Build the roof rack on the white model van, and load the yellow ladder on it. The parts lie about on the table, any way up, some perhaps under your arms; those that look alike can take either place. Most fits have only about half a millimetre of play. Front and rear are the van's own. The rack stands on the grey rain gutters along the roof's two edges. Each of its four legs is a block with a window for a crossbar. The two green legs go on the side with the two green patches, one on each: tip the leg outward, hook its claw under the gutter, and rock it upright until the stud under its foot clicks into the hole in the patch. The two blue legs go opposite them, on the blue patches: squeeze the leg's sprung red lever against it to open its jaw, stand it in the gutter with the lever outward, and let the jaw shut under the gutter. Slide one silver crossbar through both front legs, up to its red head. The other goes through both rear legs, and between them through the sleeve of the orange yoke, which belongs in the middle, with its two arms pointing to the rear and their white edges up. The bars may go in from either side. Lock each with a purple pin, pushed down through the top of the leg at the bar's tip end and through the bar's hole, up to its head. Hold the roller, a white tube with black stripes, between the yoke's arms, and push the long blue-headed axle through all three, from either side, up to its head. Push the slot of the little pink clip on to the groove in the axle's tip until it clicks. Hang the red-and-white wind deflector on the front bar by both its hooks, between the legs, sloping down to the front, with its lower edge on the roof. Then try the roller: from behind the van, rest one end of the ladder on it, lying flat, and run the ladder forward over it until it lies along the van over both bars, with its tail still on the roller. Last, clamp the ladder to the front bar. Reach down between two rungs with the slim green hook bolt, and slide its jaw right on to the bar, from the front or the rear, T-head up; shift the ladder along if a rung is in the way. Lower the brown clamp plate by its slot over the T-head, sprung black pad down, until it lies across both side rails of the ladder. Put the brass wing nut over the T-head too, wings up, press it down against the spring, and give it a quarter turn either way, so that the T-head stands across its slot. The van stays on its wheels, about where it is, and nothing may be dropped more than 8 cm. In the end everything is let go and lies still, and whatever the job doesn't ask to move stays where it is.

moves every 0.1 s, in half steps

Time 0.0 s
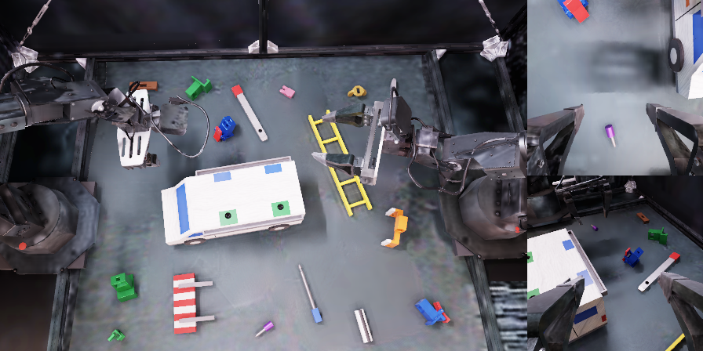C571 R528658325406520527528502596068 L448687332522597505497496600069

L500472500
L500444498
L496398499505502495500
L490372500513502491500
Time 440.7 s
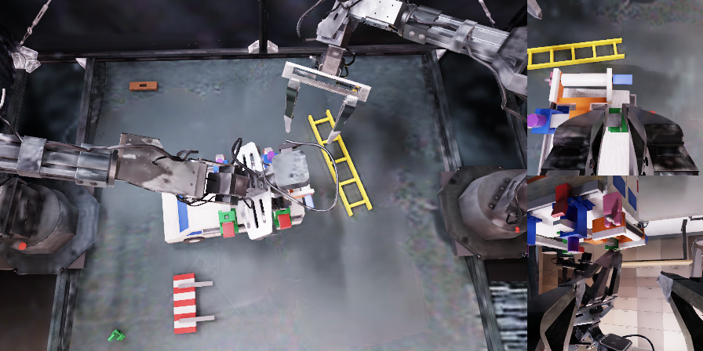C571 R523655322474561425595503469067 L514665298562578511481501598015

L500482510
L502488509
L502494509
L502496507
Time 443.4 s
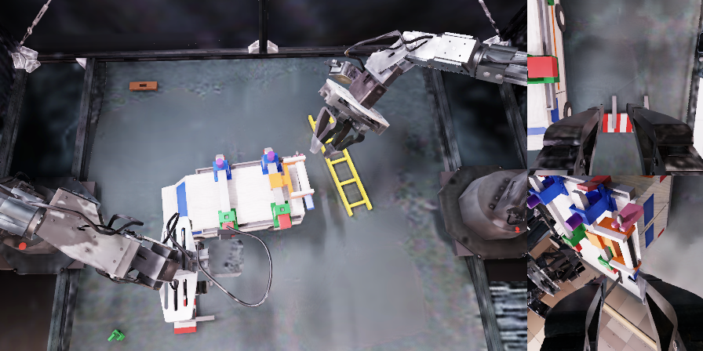C571 R528660316440565453575565494026 L477672264532595497490506599025

R505518489519498523500 L423556479504504526500
R504518491518498521500 L428552484504502524500
R504516493511498515500 L445540489504502517500
R500518492507498512500 L460540494505502514500
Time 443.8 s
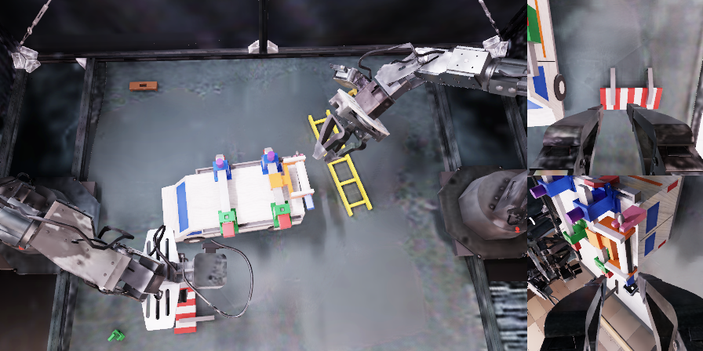C571 R529662315433561458567575502026 L467679262522598499491503600025

R496520491508498510500 L470542497503500511500
R494520490508498508500 L474546498504500509500
R494518490506498508500 L478544499504500509500
R496516491505498505500 L478542497506502510500
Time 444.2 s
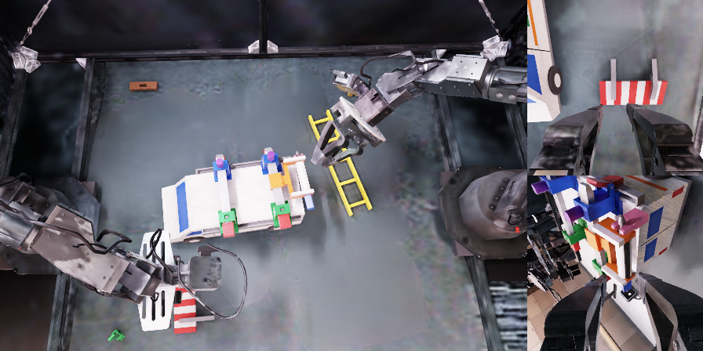C571 R528664314430559460562578505026 L464683262520598499491503600025

R498514493505500505500 L482538498504500509500
R498514493 L484534498504500509500
R498514493503498503500 L484530500504500509500
R499514496 L484530500504500509500
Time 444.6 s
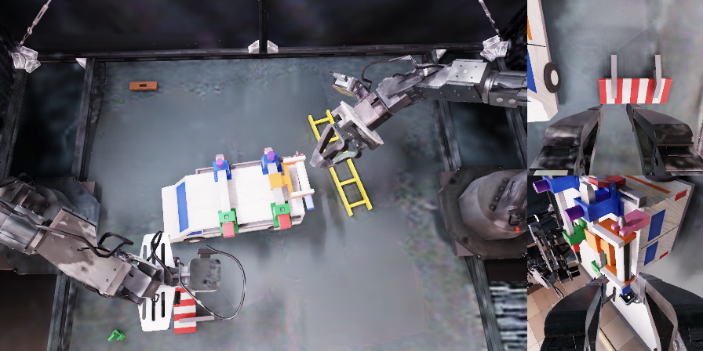C571 R527665313428557462559580507026 L463686262518598500491502600025

R499512496501498502500 L484530498504500507500
R499514494501498502500 L484530498504500507500
R499512496 L484528498504502507500
R499512496 L486522499504502507500
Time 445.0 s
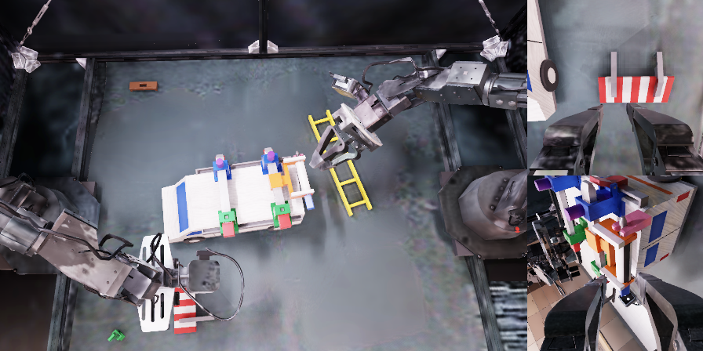C571 R527665312426556462558581508026 L462687261518598500491502600025

R500510498 L487520501504500507500
R500510498 L489520501504500507500
R501512496 L489518501502500507500
R500510498 L489520501502500507500
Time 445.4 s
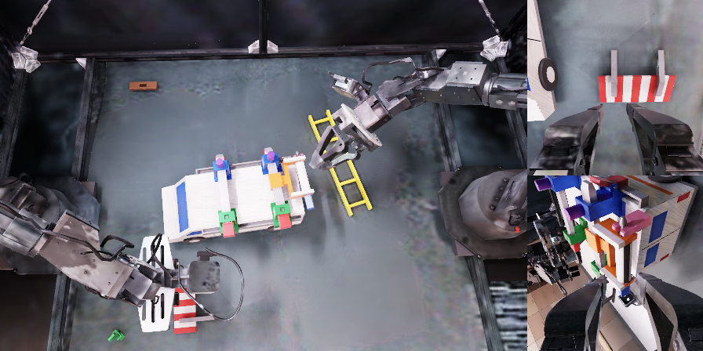C571 R527665312426556462558581509026 L461688261516599501491501600025

R500510498 L492512500
R500508498 L494508499
R500504498 L496506499
hold
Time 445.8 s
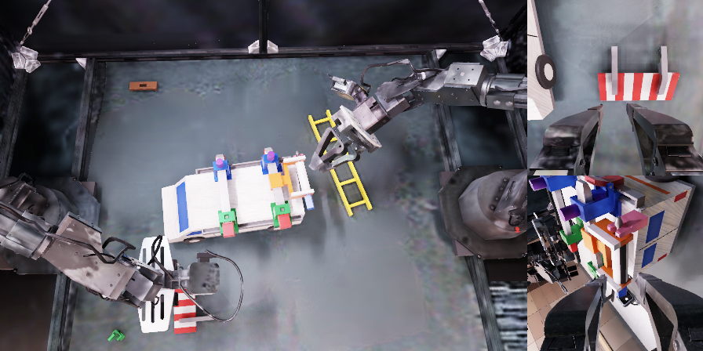C571 R527666312427557462558581509026 L461690261515599501491500600025

hold
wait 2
R489508495502498499500
R480516491503496497500
R476514490502494499500
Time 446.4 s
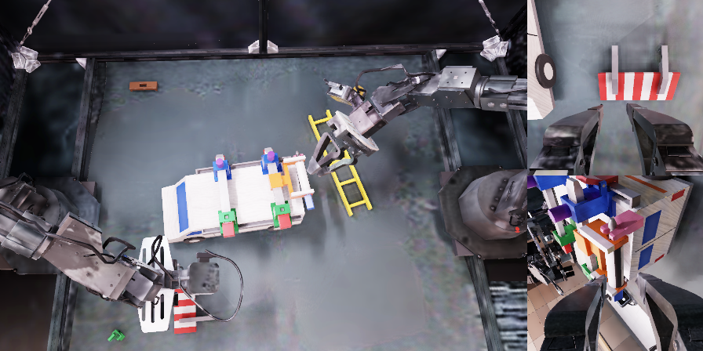C571 R526669310429558461560580510026 L460690261515599501491500600025

R480502497
R482500500
R481498502
R480500499
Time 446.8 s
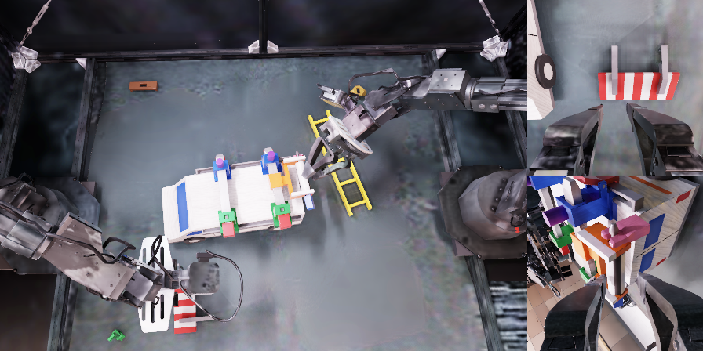C571 R524671309429558460560580511026 L460690261515599501491500600025

R480504499
R480504497
R482502498
R487498501
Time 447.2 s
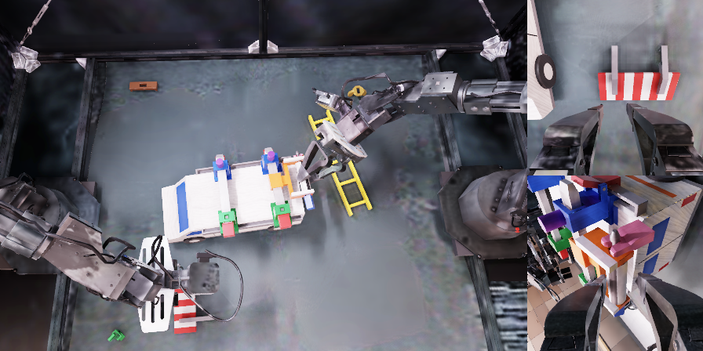C571 R522672308429558460560580510026 L460690261515599501491500600025

R491496504
R493492504
R493492502
R493492502
R493494504
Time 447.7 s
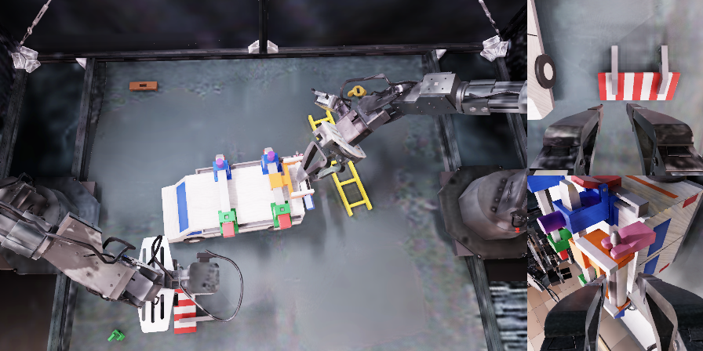C571 R521672308429558460560580511026 L460690261515599501491500600025

R495494505
R497494503
R499496504
hold
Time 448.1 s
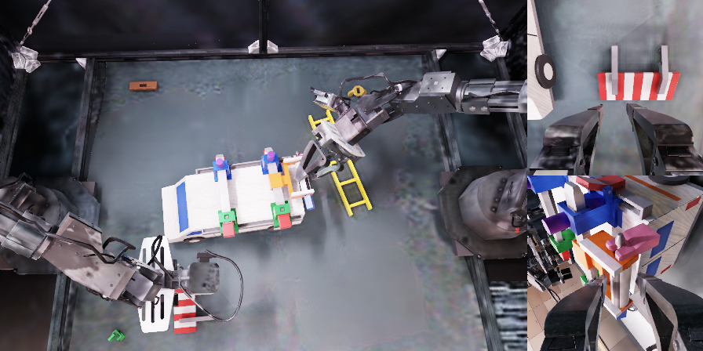C571 R521672308429558460559580511026 L460690261515599501491500600025

R500498500500500500474
R500498502500502500474
R502500500500500500485
R500498502500500500485
R502500500500500500485
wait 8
R503500497500502500490
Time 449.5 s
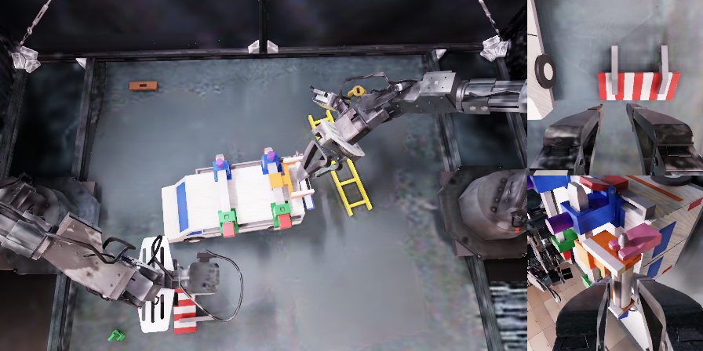C571 R520671308429558460559580512015 L460690261515599501491500600025

R506504493500504498490
R507502489
R509504488499506498490
R512506486498506500490
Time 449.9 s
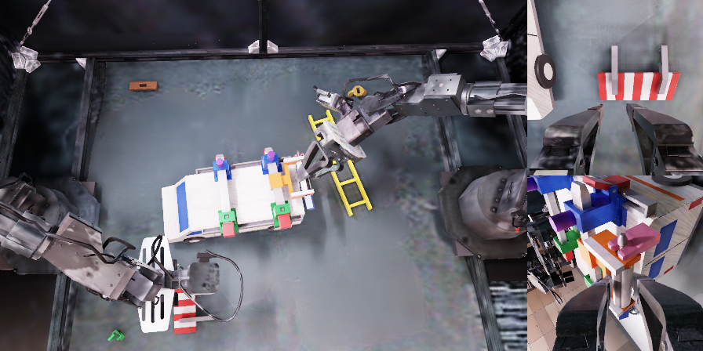C571 R521671308427558463558580511015 L460690261515599501491500600025

R513508482497506497490
R512508484
R509508488
R507508489
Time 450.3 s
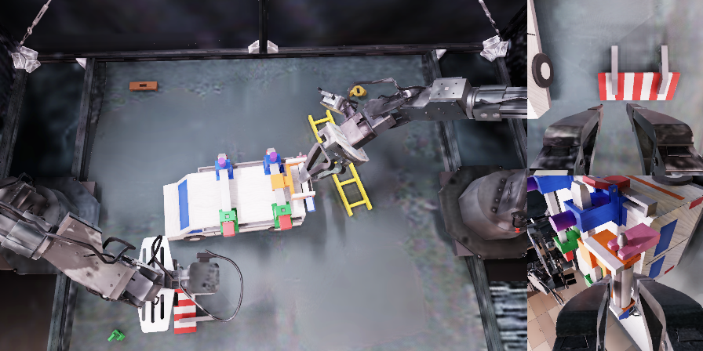C571 R521671308426558465558581509015 L460690261515599501491500600025

R507508489
R507506489
R507508489
R506508491
R504506491
R502506490499496498490
R499506489499492498490
R500508490499494498490
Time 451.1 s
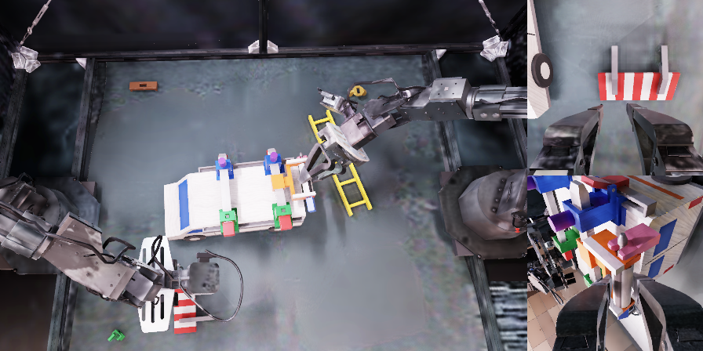C571 R522671307427558464559580509015 L460690261515599501491500600025

R499506489
R499506485
R500506482
R500506482
R500506484
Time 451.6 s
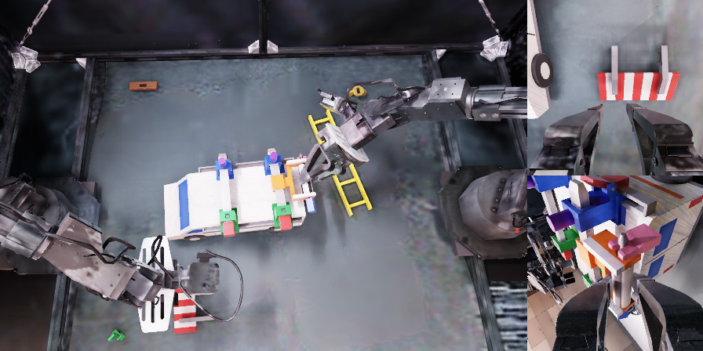C571 R521671307427558464559580509015 L460690261515599501491500600025

R502506484
R502506484
R500504484
R500504484
R501506486
R501504488
R501506486
R501504486498490500490
R501506486500486498490
R501504488500488500490
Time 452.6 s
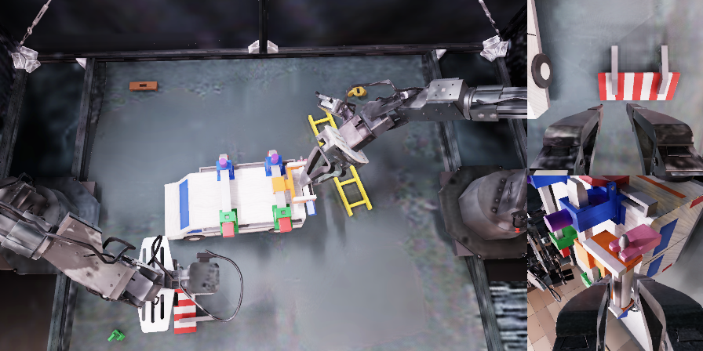C571 R522672306428558462559580510015 L460690261515599501491500600025

R499502494502490500490
R499502496502492500490
R499502496502494500490
hold
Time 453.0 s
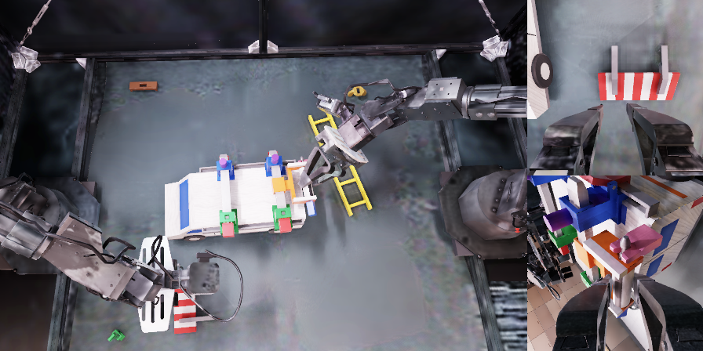C571 R522672305429558461559580510015 L460690261515599501491500600025

R499502496
R499504496
R499502496
R499504496
hold
R499502498502496500514
R499502496502496500510
R499502498502496500507
R499500514
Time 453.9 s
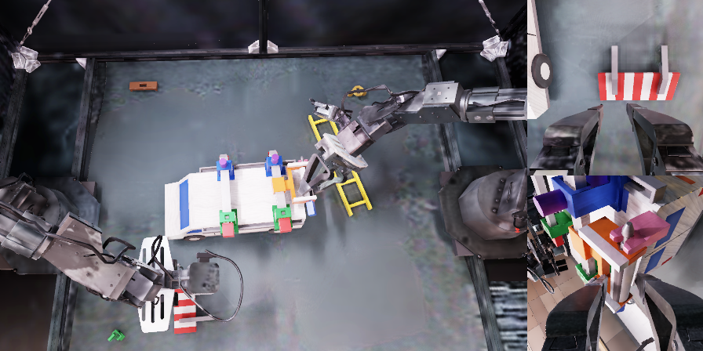C571 R522672302431558457559580514025 L460690261515599501491500600025

R497498520
R498496518
R502492517
R509486515
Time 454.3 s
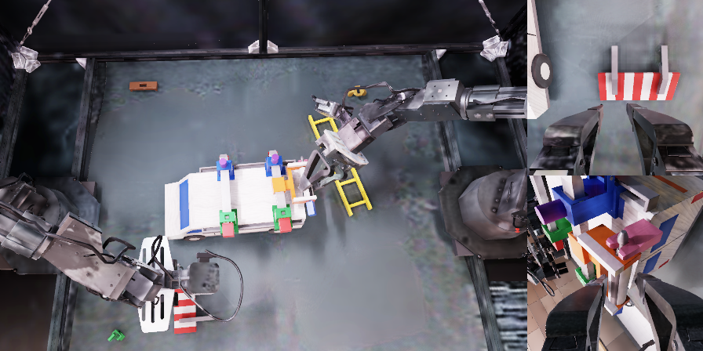C571 R523672304430559459559580513025 L460690261515599501491500600025

R528470521
R543456527
R534468521
R521488507
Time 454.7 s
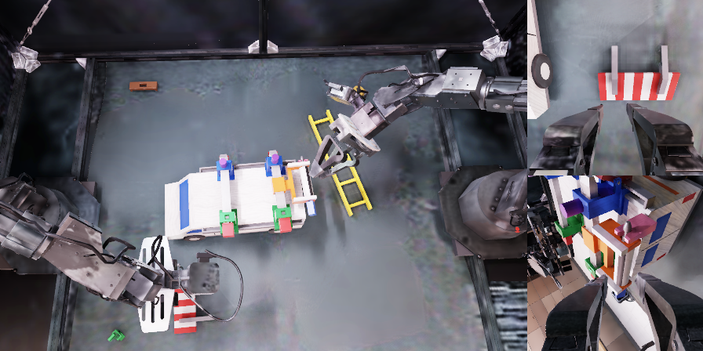C571 R527667309429558460558580514025 L460690261515599501491500600025

R509500496
R505502495
R505502495
R505502497
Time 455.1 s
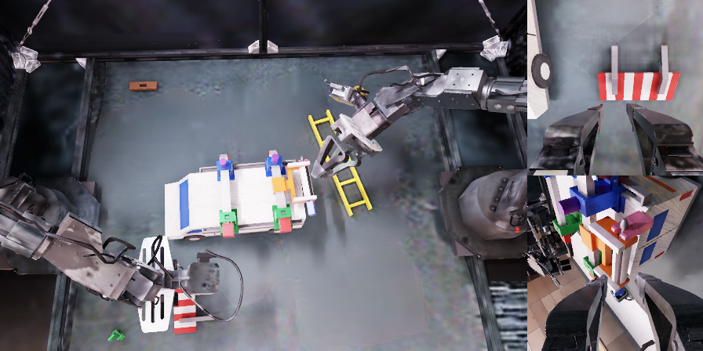C571 R528667308430558459558580513025 L460690261515599501491500600025

hold
hold
hold
hold
R497470505501502502540
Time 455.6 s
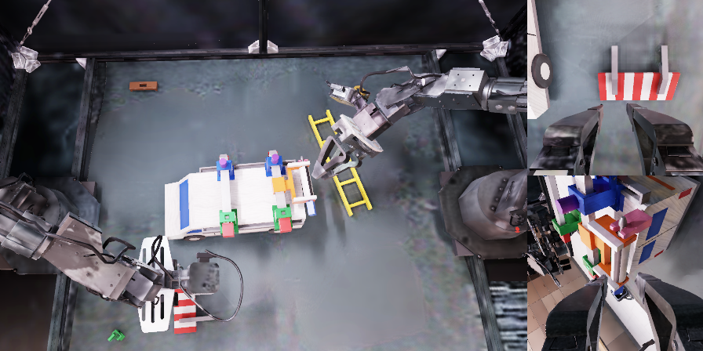C571 R528667308430558459559580513025 L460690261515599501491500600025

R496444509503504505540
R485412527515508516529
R476394546522514526510
R470384554527518533500
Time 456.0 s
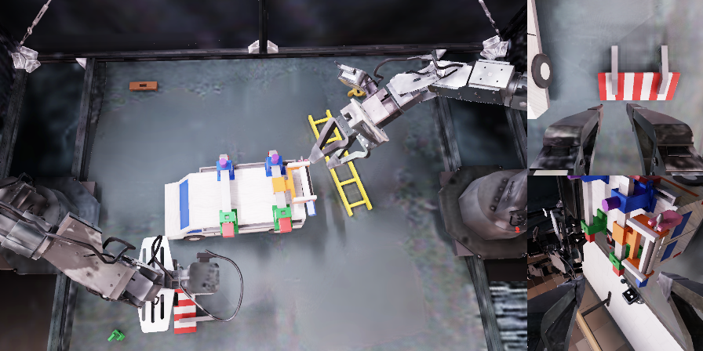C571 R527656310425556465554583515067 L460690261515599501491500600025

R468384556526520535500
R468380554526520535500
R469378550528518536500
R471370544528520536500
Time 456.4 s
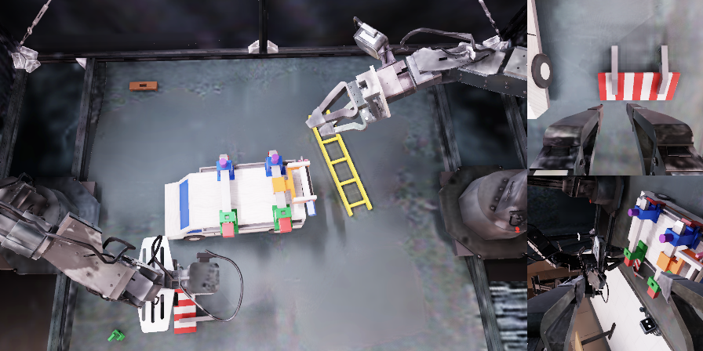C571 R523635320411542484538590523067 L460690261515599501491500600025

R472366536528520538500
R475360525525518539500
R478358513525516539500
R480356499521514538500
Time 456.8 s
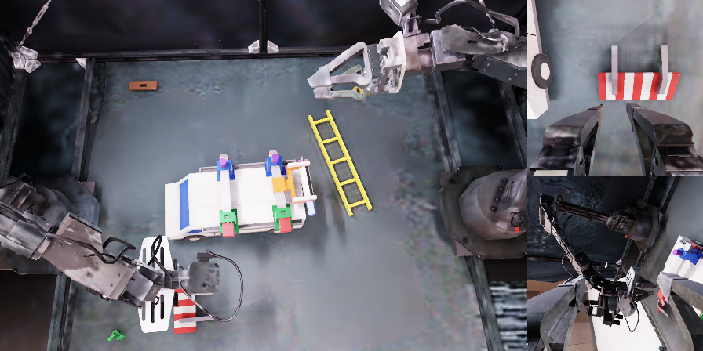C571 R519613324403522500521592532067 L460690261515599501491500600025

R481354487520512538500
R482358465515510539500
R483364451513508538500
R483392434507504531500
